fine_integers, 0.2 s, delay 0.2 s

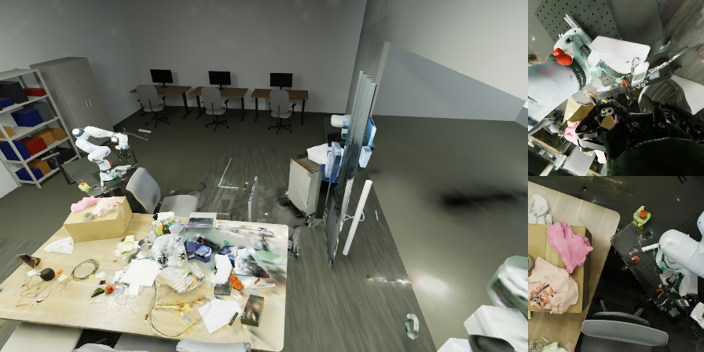R -194 91 412, 28 5 -96, -88 40 -24, 58. Camera 523 3082 1971, -60 -56 -57, -68 73 0
-19431,9139,41239,-15748,23967,-1606,5764

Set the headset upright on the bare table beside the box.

-22034,7298,37421,-13701,25571,-396,5842
